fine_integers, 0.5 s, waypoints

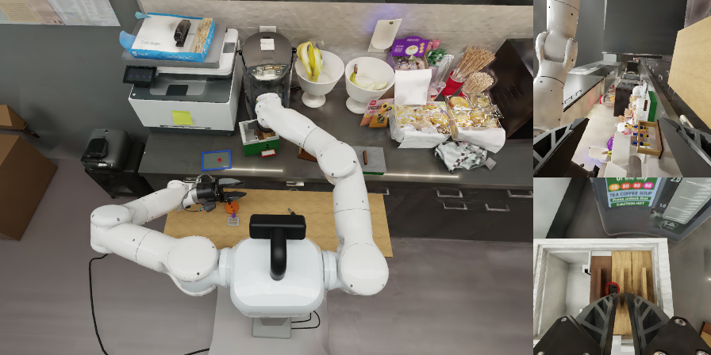R 624 51 111, 41 9 -91, 23 -97 1, 3. L 342 134 122, 9 -99 10, -8 -10 -99, 73. Camera -162 16 1101, 49 2 -87, 3 -100 -1
62447,5118,11107,-30056,-3564,-6623,330,34173,13355,12250,-1976,21030,-23246,7345

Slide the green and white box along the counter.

58860,4382,11493,-29994,-3489,-6628,0,34173,13329,12262,-1978,21030,-23237,7387
